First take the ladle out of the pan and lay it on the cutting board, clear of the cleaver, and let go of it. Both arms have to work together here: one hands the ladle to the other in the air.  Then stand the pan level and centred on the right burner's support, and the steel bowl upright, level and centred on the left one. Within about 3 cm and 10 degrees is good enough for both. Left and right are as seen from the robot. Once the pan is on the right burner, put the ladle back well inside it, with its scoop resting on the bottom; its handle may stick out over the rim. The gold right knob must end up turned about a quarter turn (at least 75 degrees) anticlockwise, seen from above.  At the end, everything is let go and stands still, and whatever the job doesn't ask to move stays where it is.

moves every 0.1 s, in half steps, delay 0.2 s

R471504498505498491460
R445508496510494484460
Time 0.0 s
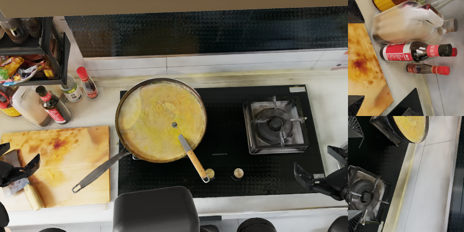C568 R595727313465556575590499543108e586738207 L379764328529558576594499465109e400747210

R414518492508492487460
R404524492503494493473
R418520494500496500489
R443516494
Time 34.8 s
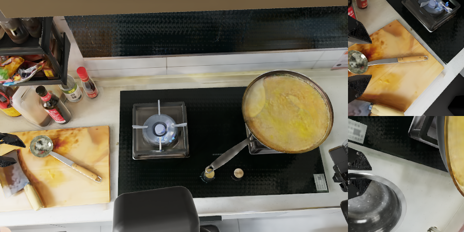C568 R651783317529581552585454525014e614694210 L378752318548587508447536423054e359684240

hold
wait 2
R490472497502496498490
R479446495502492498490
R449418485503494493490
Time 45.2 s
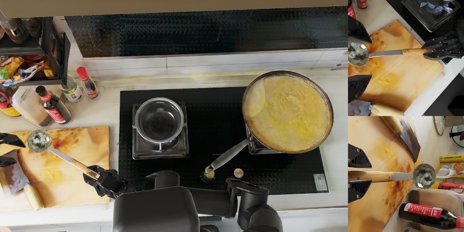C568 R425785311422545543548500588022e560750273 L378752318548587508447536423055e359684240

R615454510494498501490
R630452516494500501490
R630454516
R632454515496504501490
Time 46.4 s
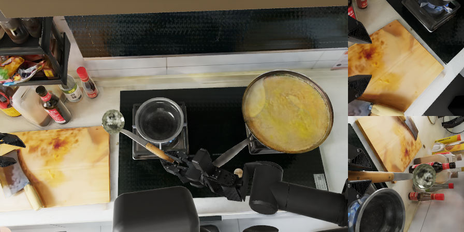C568 R499757318426548547557507582022e618693255 L378752318548587508447536423055e359684240

R633462511501528492490
R635462509501536490490
R637464509500540488490
R636468505498548486490e456402419
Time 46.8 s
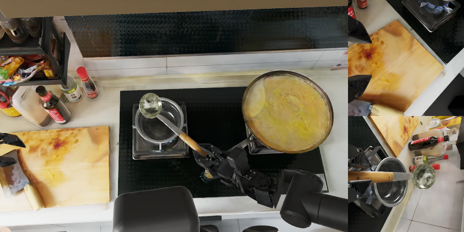C568 R522748321436549560570504571022e619666244 L378752318548587508447536423055e359684240

R640472504496554486490e454422418
R637482499490556487490
R639494496484558488490
R635508487475552492490
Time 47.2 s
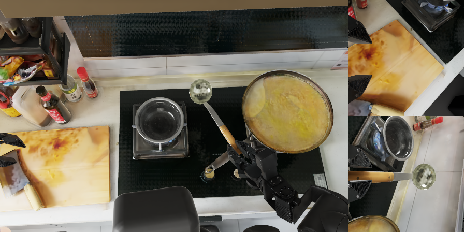C568 R554742323470557577593498537022e609643230 L378752318548587508447536423055e359684240

R633516483471546492490e453452468
R631526483467540495490e465468483
R626524488467534499490
R592528495477524497490
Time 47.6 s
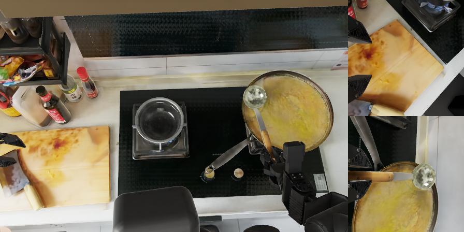C568 R581747318499574567600499502022e600633225 L378752318548587508447536423055e359684240

R558536498485516496490
R520546497492508501490e536532523
R508544499e539540517
R500526500
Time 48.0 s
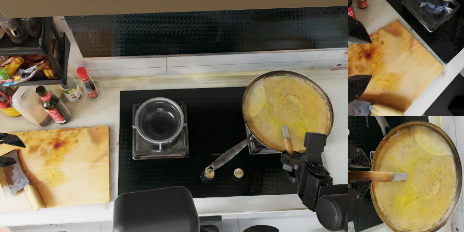C568 R594753317508582557599497490022e601633228 L378752318548587508447536423055e359684240

R504508499
R506502499
R504502499
R504502499
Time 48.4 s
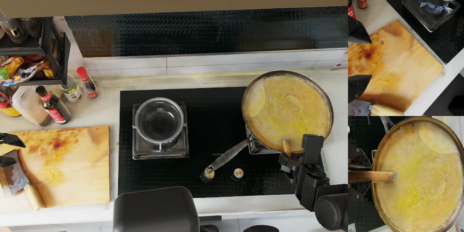C568 R594757317508582557599498490022e604636229 L378752318548587508447536423055e359684240

R504502499
R504502499
hold
hold
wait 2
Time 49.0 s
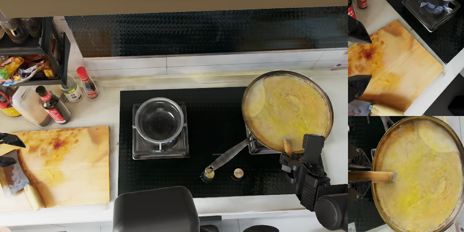C568 R594757317508582557599498489022e604636230 L378752318548587508447536423055e359684240

R500500500500500500534
R500500500500500500534
R500500500500500500528
R500500500500500500512
hold
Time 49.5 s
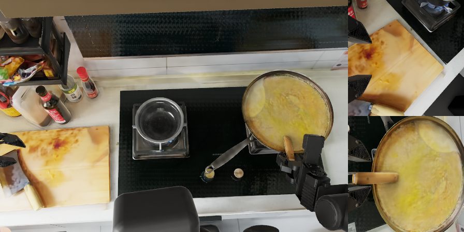C568 R594757317508582557599498489047e604636230 L378752318548587508447536423055e359684240

hold
hold
hold
R499476492
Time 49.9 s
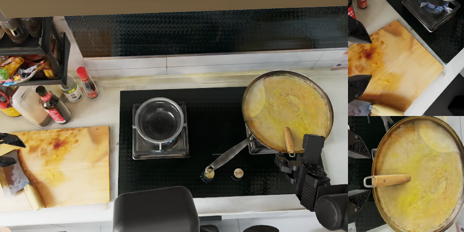C568 R594757317508582557599498489054e603636229 L378752318548587508447536423055e359684240

R498450484
R497420480
R497406478
R499414482e421472416
R502430486e441492426
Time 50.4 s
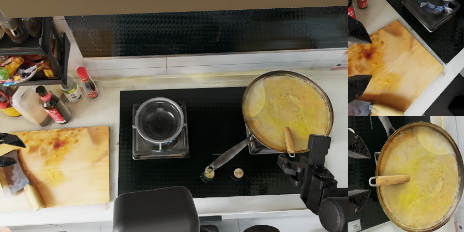C568 R593744312507583556599499489054e593628220 L378752318548587508447536423055e359684240

R497458496
R500482502
R498496500
hold
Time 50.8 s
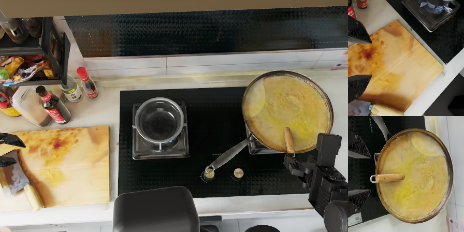C568 R593736310508582557599498489054e583625210 L378752318548587508447536423055e359684240

hold
hold
hold
hold
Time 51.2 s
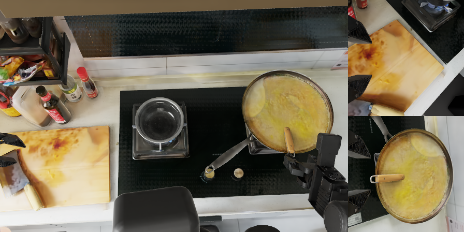C568 R593735310508582557599498489054e583625210 L378752318548587508447536423055e359684240

hold
hold
hold
hold
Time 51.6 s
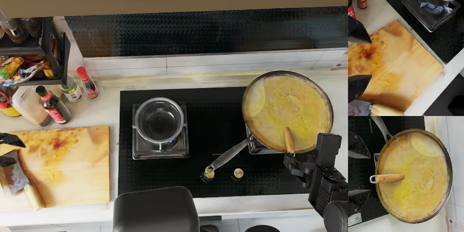C568 R593735310508582557599498489054e583625210 L378752318548587508447536423055e359684240

hold
hold
hold
hold
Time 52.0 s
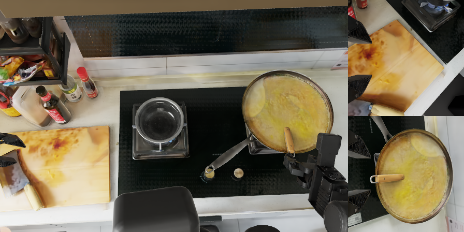C568 R593735310508582557599498489054e583625210 L378752318548587508447536423055e359684240

hold
hold
hold
hold
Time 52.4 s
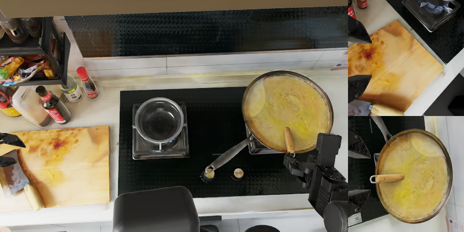C568 R593735310508582557599498489054e583625210 L378752318548587508447536423055e359684240

done
